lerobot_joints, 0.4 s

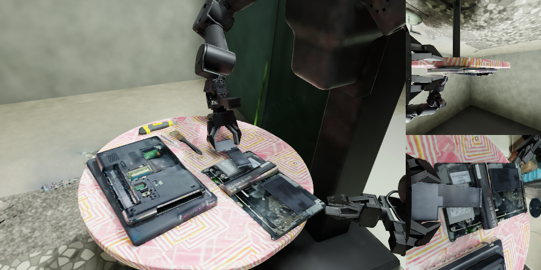R joints -40 -50 85 -120 -19 45 24, 248 -64 53, -2 47 -88, 100 4 0, 77. L joints 14 44 -83 -63 142 -22 -89, 57 253 4, 86 -52 -1, 1 0 100, 31. Camera 618 703 636, -29 -79 -54, -94 35 0
{"right_j1.pos": -39.8, "right_j2.pos": -50.2, "right_j3.pos": 85.0, "right_j4.pos": -120.1, "right_j5.pos": -18.6, "right_j6.pos": 44.7, "right_j7.pos": 24.4, "right_grip.pos": 72, "left_j1.pos": 14.2, "left_j2.pos": 44.2, "left_j3.pos": -82.6, "left_j4.pos": -62.7, "left_j5.pos": 142.0, "left_j6.pos": -22.2, "left_j7.pos": -89.5, "left_grip.pos": 29}

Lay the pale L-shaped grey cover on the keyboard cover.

{"right_j1.pos": -43.3, "right_j2.pos": -29.3, "right_j3.pos": 86.7, "right_j4.pos": -112.4, "right_j5.pos": -17.8, "right_j6.pos": 54.8, "right_j7.pos": 26.1, "right_grip.pos": 60, "left_j1.pos": 15.5, "left_j2.pos": 44.0, "left_j3.pos": -78.1, "left_j4.pos": -64.3, "left_j5.pos": 138.3, "left_j6.pos": -21.6, "left_j7.pos": -86.2, "left_grip.pos": 28}
